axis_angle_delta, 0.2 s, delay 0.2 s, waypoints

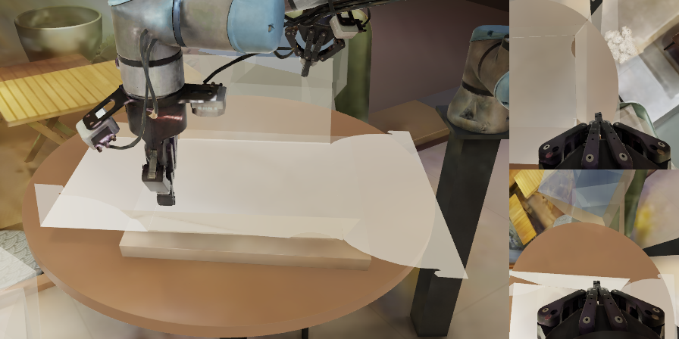R 446 -202 170, 19 -7 -98, -98 6 -19, 0. L 692 255 159, 0 -4 -100, 7 100 -4, 0. Camera 589 906 604, -3 -85 -52, -100 3 1

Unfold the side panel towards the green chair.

right position: -0.1 -2.6 -1.9; rotation: 0.97 0.23 0.05 0.9; gripper: 0.0
left position: 0.2 2.0 -2.0; rotation: -0.99 0.09 -0.05 5.6; gripper: 0.0
